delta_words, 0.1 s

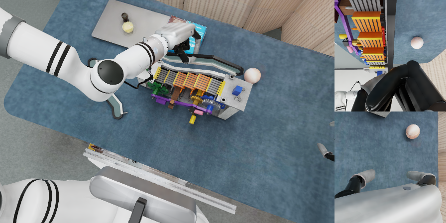R 449 532 66, -23 81 55, 30 -47 83, 55, tips 2 90 132, -7 137 148, -14 81 85, -30 80 74, -46 82 66. L 86 512 300, 70 64 -31, 41 0 91, 8, tips 6 100 114, 27 109 140, 22 86 74, 40 82 70, 57 84 62. Camera 751, 1 97 25, 100 -1 0

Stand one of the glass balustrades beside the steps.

R right 0 tipaway 0 open 6t500500500i500500500l500500500 L down 2 away 1 tipaway 0 close 8t500500500l500500500
